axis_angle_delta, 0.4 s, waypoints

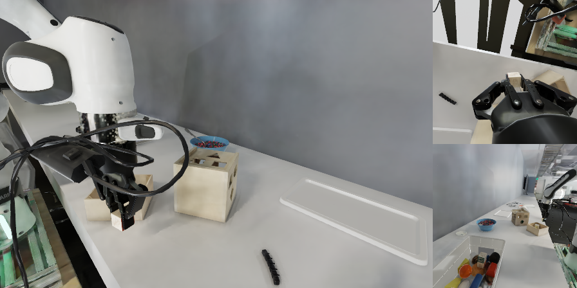R 186 -376 76, 1 0 -100, -22 98 0, 31. Camera 59 -748 357, 68 66 -32, 70 -71 4

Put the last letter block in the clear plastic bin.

position: 5.2 12.9 4.9; rotation: -0.08 0.46 -0.88 0.8; gripper: 0.0
